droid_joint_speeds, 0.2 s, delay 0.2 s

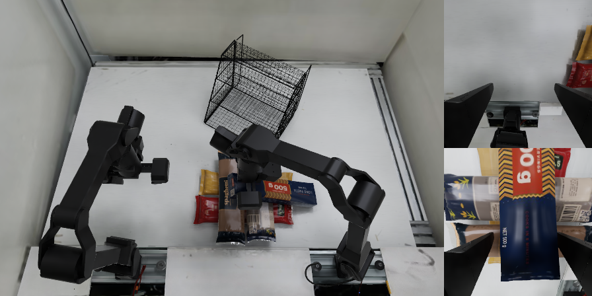R joints 53 107 88 -71 0 143, 205 -24 106, -1 0 -100, -100 -1 1, 86. L joints -10 74 65 -80 0 -9, 198 272 155, 1 0 -100, -1 -100 0, 86. Camera -154 43 959, 49 0 -87, -1 -100 0

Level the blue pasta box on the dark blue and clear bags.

[-0.41, -0.73, -0.67, -0.08, 0.04, -0.99, 0.00, 0.00, 0.00, 0.00, 0.00, 0.00, 0.00, 0.00]
